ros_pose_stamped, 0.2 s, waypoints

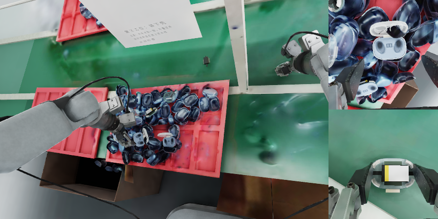R 708 -307 37, 39 23 -89, 51 -86 0, 54. L 400 235 132, -11 3 -99, -87 -48 9, 74. Camera 304 -200 861, 25 38 -89, 11 -93 -36
right_pose: {position: {x: 0.7078, y: -0.3068, z: 0.0368}, orientation: {x: -0.938, y: -0.254, z: -0.226, w: 0.064}}
right_gripper: {position: 0.0537}
left_pose: {position: {x: 0.4003, y: 0.2346, z: 0.1319}, orientation: {x: 0.859, y: -0.508, z: -0.056, w: 0.018}}
left_gripper: {position: 0.0735}

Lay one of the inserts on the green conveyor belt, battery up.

right_pose: {position: {x: 0.7087, y: -0.3072, z: 0.0276}, orientation: {x: -0.939, y: -0.253, z: -0.226, w: 0.064}}
right_gripper: {position: 0.0428}
left_pose: {position: {x: 0.3983, y: 0.2341, z: 0.1054}, orientation: {x: 0.859, y: -0.508, z: -0.052, w: 0.016}}
left_gripper: {position: 0.0745}
